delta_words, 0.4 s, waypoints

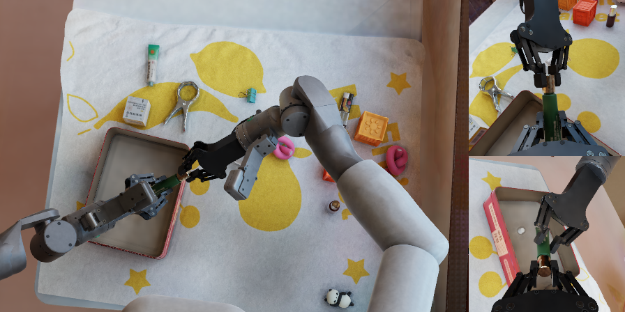R -92 1226 222, -80 48 -35, -60 -65 46, 18. L -138 1244 200, 68 56 46, 47 15 -87, 21. Camera 1366, 0 98 20, 100 0 0

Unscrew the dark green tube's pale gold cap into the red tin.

R right 11 up 6 away 4 tipaway 0 close 18 L left 12 down 6 near 5 tipaway 0 close 21
